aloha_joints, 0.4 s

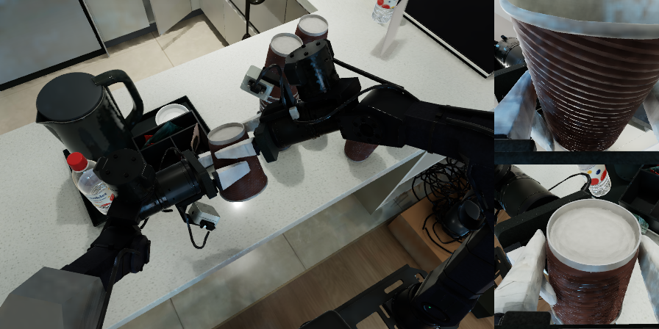R joints 19 98 -78 14 36 3, 362 -102 284, 40 79 -47, 69 -60 -41, 66. L joints -39 124 -79 -46 -49 152, 345 -97 253, 3 -100 0, 84 3 -55, 75. Camera 81 18 736, 44 -24 -87, -47 -88 0
[-0.674, 2.171, -1.381, -0.804, -0.857, 2.645, 0.76, 0.329, 1.711, -1.356, 0.245, 0.636, 0.045, 0.67]

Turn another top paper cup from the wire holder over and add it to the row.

[-0.674, 2.171, -1.381, -0.804, -0.857, 2.645, 0.74, 0.316, 1.692, -1.362, 0.271, 0.639, 0.024, 0.85]
